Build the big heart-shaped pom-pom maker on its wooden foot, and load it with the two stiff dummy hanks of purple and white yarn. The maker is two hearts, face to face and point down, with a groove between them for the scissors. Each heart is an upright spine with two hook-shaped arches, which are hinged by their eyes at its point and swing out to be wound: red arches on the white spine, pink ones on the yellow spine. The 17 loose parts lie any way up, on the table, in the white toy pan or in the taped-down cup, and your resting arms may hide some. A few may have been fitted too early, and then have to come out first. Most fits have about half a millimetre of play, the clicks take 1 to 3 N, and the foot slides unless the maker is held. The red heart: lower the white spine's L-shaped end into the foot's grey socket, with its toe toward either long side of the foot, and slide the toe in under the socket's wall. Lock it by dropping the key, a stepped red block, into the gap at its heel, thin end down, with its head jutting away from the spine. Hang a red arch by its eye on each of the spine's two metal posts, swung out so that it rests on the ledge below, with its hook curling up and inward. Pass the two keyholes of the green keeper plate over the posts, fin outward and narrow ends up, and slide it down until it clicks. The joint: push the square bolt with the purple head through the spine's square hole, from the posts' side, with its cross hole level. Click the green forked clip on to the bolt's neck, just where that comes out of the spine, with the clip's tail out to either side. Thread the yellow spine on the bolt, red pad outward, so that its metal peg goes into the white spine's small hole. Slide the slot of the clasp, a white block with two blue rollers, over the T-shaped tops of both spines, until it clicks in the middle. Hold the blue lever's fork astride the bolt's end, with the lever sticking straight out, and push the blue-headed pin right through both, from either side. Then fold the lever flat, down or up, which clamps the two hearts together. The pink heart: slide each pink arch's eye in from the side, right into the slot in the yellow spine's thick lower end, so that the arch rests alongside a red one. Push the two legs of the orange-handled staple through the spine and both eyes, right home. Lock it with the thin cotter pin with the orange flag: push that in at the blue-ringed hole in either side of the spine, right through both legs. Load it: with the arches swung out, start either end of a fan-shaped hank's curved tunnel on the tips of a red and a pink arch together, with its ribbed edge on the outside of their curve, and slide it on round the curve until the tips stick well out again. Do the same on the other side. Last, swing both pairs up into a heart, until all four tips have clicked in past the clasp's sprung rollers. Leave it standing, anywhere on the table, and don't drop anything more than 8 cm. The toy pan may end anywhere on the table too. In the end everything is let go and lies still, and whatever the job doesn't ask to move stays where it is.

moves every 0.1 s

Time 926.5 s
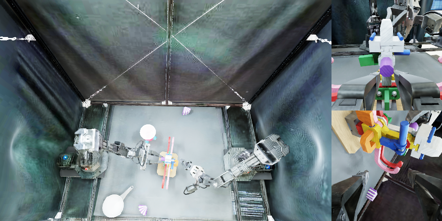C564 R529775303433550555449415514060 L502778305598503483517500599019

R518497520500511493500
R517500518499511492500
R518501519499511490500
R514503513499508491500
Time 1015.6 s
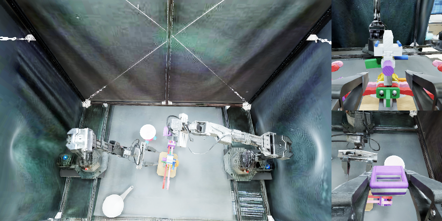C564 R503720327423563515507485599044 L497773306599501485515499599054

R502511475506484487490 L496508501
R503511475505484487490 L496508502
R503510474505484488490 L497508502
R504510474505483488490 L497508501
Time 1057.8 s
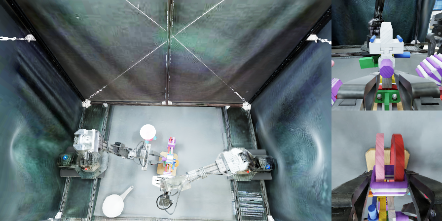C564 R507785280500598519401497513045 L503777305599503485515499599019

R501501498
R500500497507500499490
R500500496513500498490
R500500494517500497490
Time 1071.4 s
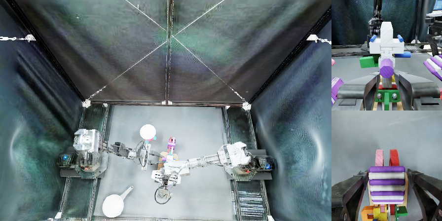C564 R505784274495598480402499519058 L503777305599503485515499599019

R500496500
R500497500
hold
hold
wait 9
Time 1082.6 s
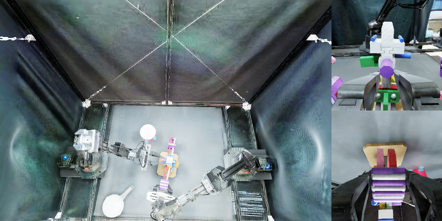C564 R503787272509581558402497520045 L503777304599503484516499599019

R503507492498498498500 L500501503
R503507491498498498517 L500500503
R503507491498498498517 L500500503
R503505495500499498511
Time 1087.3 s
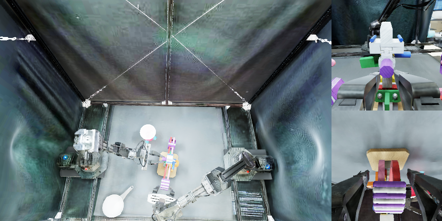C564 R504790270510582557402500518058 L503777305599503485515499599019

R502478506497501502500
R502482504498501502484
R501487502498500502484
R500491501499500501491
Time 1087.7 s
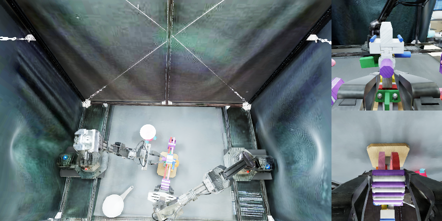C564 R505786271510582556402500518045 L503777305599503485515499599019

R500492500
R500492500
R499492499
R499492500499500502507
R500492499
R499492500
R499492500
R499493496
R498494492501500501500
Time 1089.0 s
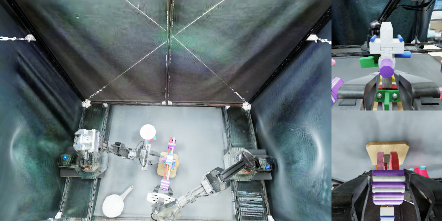C564 R504786271512579560402500520045 L503777305599503485515499599019

R500506490503498500500
R500506492
R501505492
R502507493
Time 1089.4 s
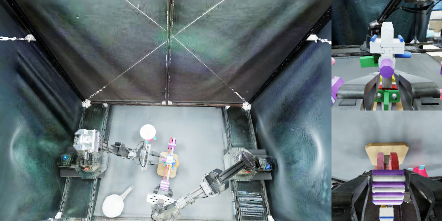C564 R504788271512578562402499519045 L503777304599503484516499599019

R502509494 L500500502
R502507495 L500500503
R502505495 L501500503
R501503494 L500500503
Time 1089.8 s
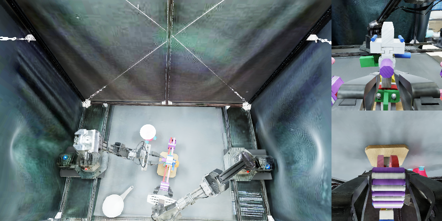C564 R504789271511577562402499519045 L503777304599503484516499599019

R501502495499500500516 L500500503
R502501494499500500517 L501501503
R501501495499499500511 L500500501
R501499495
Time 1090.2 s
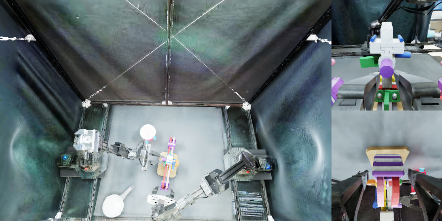C564 R504790270512578562402500519060 L503777305599503485515500599019

R500499496
R501499496
R501499496
R501499496
R501499496
R501500496
R501499497
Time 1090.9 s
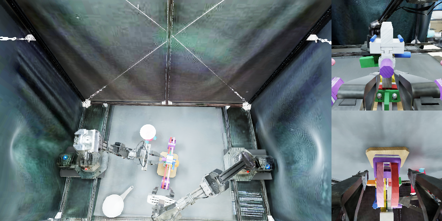C564 R504790270511578561402500518060 L503777305599503485515500599019

R501499497
hold
hold
hold
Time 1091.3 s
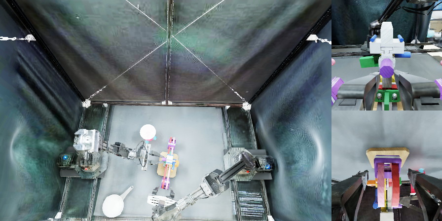C564 R504790269511578561402500518060 L503777305599503485515499599019

R497499484494500502460
R495498469489501503460
R496499474491501503460
R505487484499505507473
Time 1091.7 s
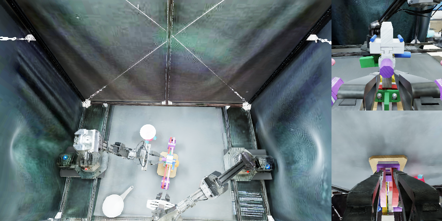C564 R504789262509583555402498520007 L503777304599503485515499599019

R511476492505509511486
R515464494508511515500
R518458494508511517500
R518459497508512518500
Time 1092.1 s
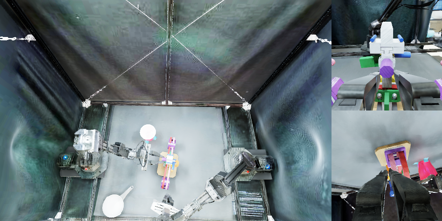C564 R509780260504579561408480532000 L503777304599503485515499599019

R518463499507512518500
R517465501507511518500
R517467502507511518500
R517469503506511519500
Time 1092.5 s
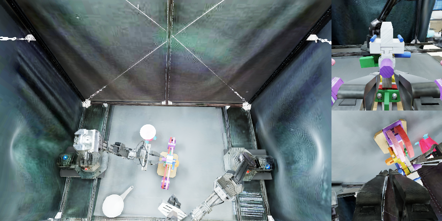C564 R515770260497573568420458542000 L503777304599503485515499599019

R517470503505511520500
R516474504505511520500
R514475505505511519500
R513478506505510519500
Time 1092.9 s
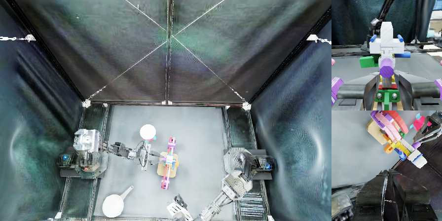C564 R521762261491568573438439549000 L503777304599503485515499599019

R514479506504510520500
R513481506504510521500
R511483506503509521500
R509485507503509520500
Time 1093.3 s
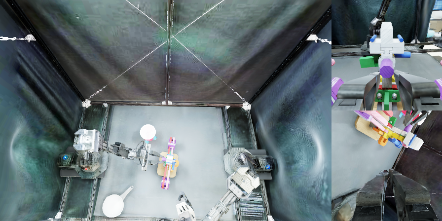C564 R525757262485562577462424553000 L503777304599503485515499599019

R508486507503509521500
R508488507503509521500
R507489506502508522500
R505491506502507522500
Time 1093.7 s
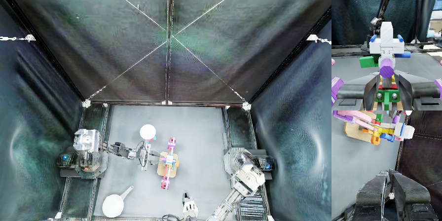C564 R528753265479556581488417554000 L503777304599503485515499599019

R504492506502507522500
R502495506502507521500
R501495505501507522500
R499497504501506522500
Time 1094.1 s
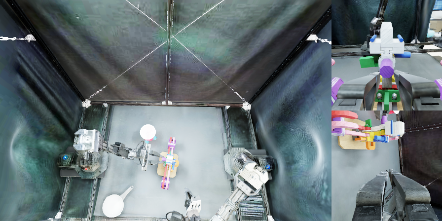C564 R530752266474549583515417553000 L503777304599503485515499599019

R499498504501506522500
R497500503501505523500
R496501503500504523500
R494502502500504523500
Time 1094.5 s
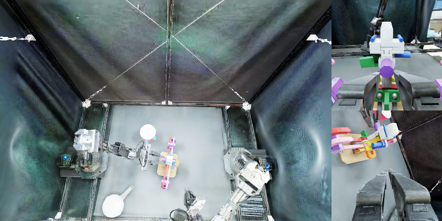C564 R529753267468542585540425552000 L503777305599503485515499599019

R493503501500504523500
R491506500499503522500
R489510499500502522500
R487515499500501522500
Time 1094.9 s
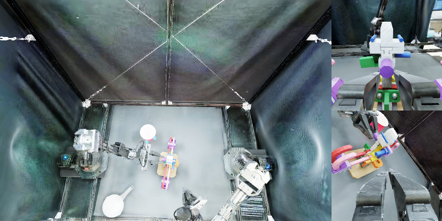C564 R526755268462535586562441552000 L503777305599503485515499599019

R486517498500501522500
R485520496500500521500
R483523495500499521500
R481527494499498521500
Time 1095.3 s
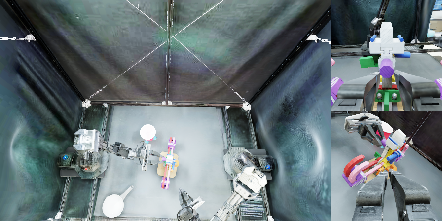C564 R522761266454526585576462552000 L503777305599503485515499599019

R479529492498497521500
R478533491498496520500
R477536492498495519500
R484527496500496512500
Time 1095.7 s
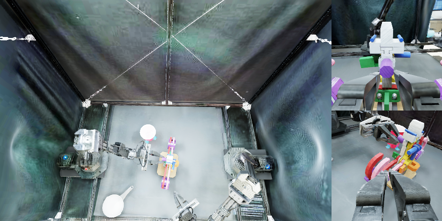C564 R515771263446519582581484557000 L503777305599503485515499599019

R484528497499496511500
R482532496498496512500
R481534496497495512500
R486537499499497508500
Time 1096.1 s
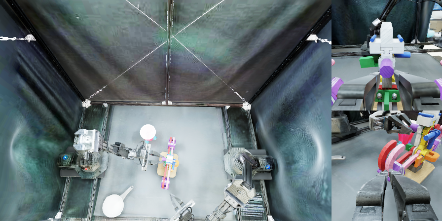C564 R511782260439514578579498562000 L503777305599503485515499599019

R491540502500499504500
R495529503
R496527503
R496528503
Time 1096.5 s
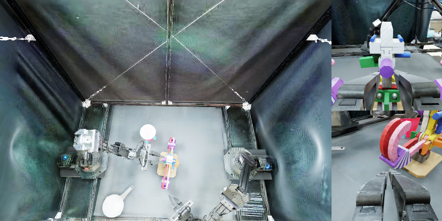C564 R510792260438513577578500563000 L503777305599503485515499599019

R496529503
R496518503
R493511508
R490508512
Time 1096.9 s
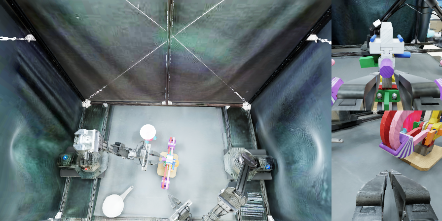C564 R509798260438513577578499563000 L503777305599503485515499599019

R489508515
R492506512
R494504510
R494504509
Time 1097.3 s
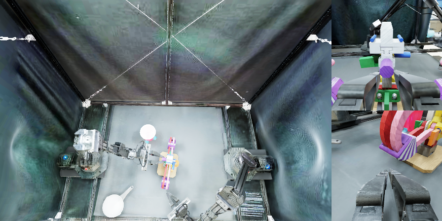C564 R507799263438514577578500562000 L503777305599503485515499599019

R493504510
R494504512
R494504511
R495504510
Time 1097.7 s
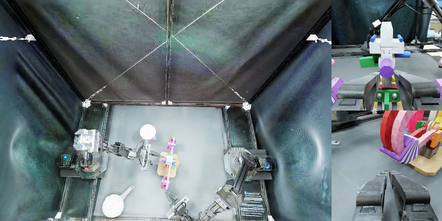C564 R505799265438514577578500562000 L503777305599503485515499599019

R496504509
R498504508
R498504506
R499504505
R499504505
R499504505
R499503505
R499503505
R499503505
R499503505
R499503505
R499503505
R499503505
R499503505
R499503505
R496501509502499502500
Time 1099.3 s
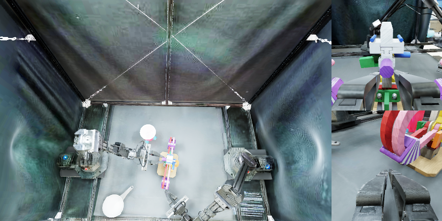C564 R505800266438513577578501563000 L503777305599503485515499599019

R493500514502498503500
R494498517
R497494517
R499490515
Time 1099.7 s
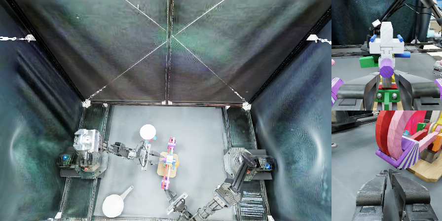C564 R504800270436511576577500564000 L503777305599503485515499599019

R499487513
R499484509
R498481505
R498478505
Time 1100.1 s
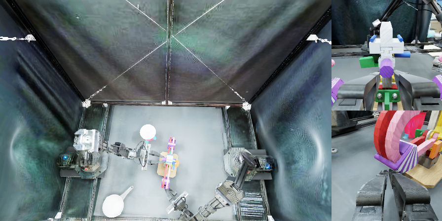C564 R504796270436512576576501565000 L503777305599503485515500599019

R498478506
R499478505
R499479507
R499478507
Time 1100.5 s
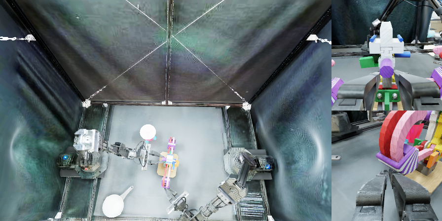C564 R504790270436511576576501565000 L503777305599503485515499599019

R499479508
R500479509
R500479510
R500480511
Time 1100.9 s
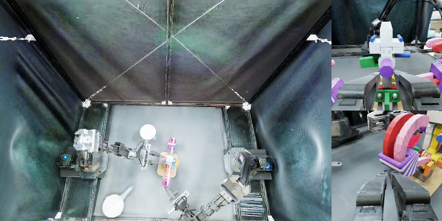C564 R504784271436512576576501565000 L503777305599503485515499599019

R500479512
R500480513
R500480513
R499481514
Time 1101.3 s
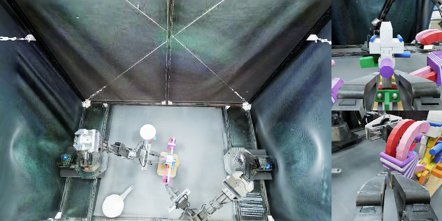C564 R505778273436511576576501564000 L503777305599503485515499599019

R499482514
R500483515
R500483515
R500484516
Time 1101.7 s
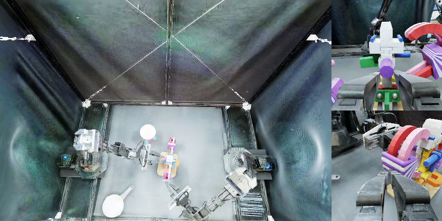C564 R505773276436511576576502564000 L503777305599503485515499599019

R500484516
R500485518
R500485518
R501485521
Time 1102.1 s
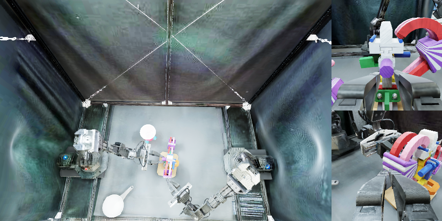C564 R506768280435511575576502565000 L503777305599503485515500599019

R501486521
R500491516
R499494514
R498497513501503500500
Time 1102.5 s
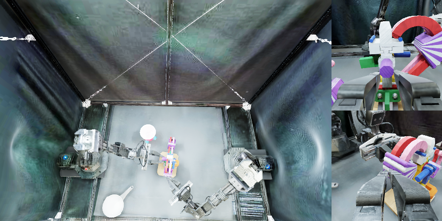C564 R506766281434512574575502566000 L503777305599503486514500599019

R498497513501503500500
R498497513501503500500
R499498514501503500500
R499498514501503501500
R499498513501503501500
R498498513501504501500
R498497513501504501500
R498498513501504501500
R498498513501503501500
R498498513501503501500
R499498513501503500500
R498498513501504500500
R497501510501503501500
R497503507501503501500
R497505505501504500500
R497507503501503500500
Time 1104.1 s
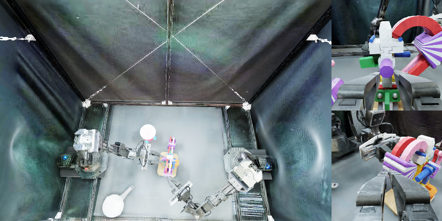C564 R506766281435511575576502565000 L503777305599503486514500599019

R496507503
R497508501
R497509499
R497508499
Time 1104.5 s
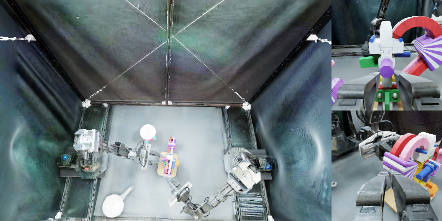C564 R506768280436512576576501565000 L503777305599503485515499599019

R497506500
R497504501
R498503501
R498502501
R498502501
R498502501
R498503501
R497502501
R498502500
R498503500
R498502501
R498503501
R498503501
R507501490
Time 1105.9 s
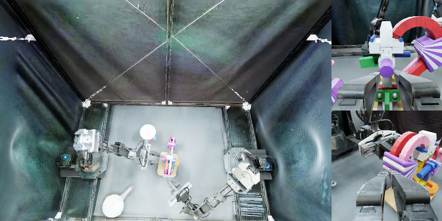C564 R506768280436512576577501564000 L503777305599503485515499599019

R517500477
R514499478
R502486477498497505500
R491473480496496510500
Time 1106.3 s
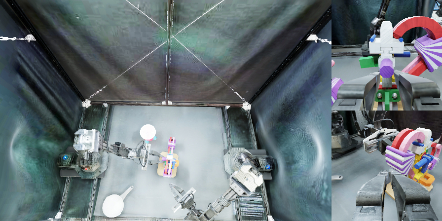C564 R510766273435511575576504565000 L503777305599503485515499599019

R480456483494495514500
R474443484492493517500
R470438490492492517500
R469436497493492517500
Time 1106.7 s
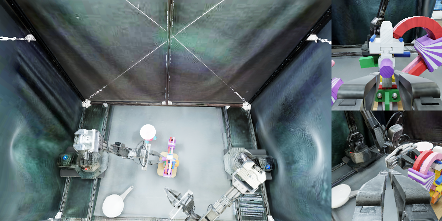C564 R502749266427506568567522571000 L503777305599503485515499599019

R468436507496493515500
R468436514498494514500
R468437520500494512500
R468439525501494511500
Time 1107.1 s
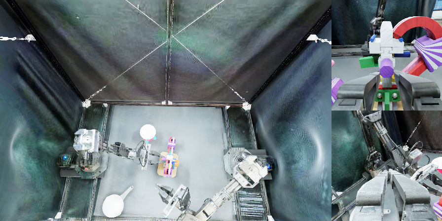C564 R491730270421497561557534575000 L503777305599503485515499599019

R468442531504495509500
R469445537506496508500
R469449543509496505500
R470454547511496503500
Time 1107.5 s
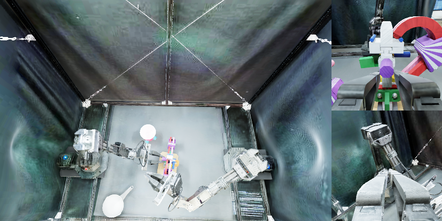C564 R480713281417488555549531581000 L503777305599503485515499599019

R474464546512497501500
R479471543511498499500
R482476540511499498500
R489482527507499500500
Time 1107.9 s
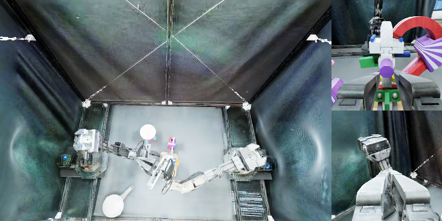C564 R472706295415484550547519586000 L503777305599503485515499599019

R490486528507499499500
R488488533509499496500
R486490540511499494500
R491490535508501497500
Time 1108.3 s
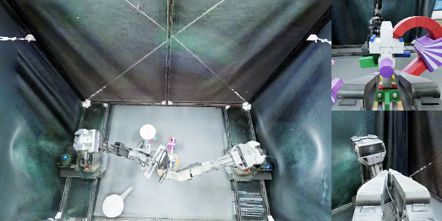C564 R468706303413485547546509588000 L503777305599503485515499599019

R493493533508501497500
R492496534509500495500
R490499540510499493500
R494498535507501495500
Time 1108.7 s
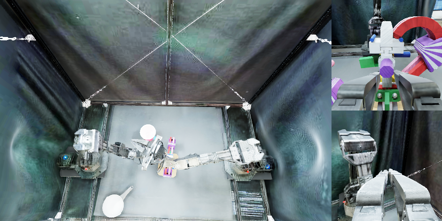C564 R465707316411487544545495589000 L503777305599503485515499599019

R496501534507501495500
R496504533508499493500
R495509539509499491500
R498505534506501494500
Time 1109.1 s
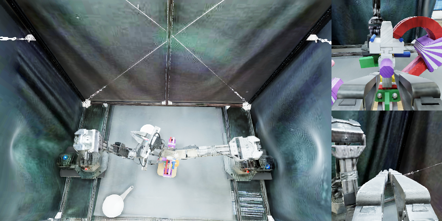C564 R463709326410491542543483589000 L503777305599503485515499599019

R500509533506501493500
R499515533506499491500
R499521538507499489500
R501514533505500492500
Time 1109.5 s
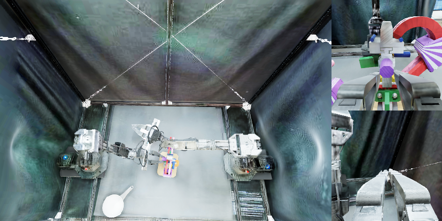C564 R463714336408497540539472588000 L503777305599503485515499599019

R502518532504500492500
R502523531505499490500
R503527536505499488500
R503520531503500492500
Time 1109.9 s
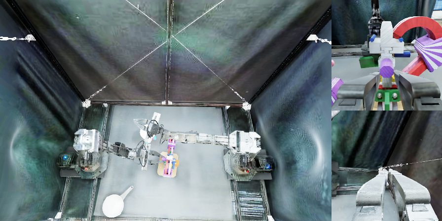C564 R463719343407504538534464587000 L503777305599503485515499599019

R504523530502500492500
R505530530503499489500
R506535533503498487500
R505527529502500491500
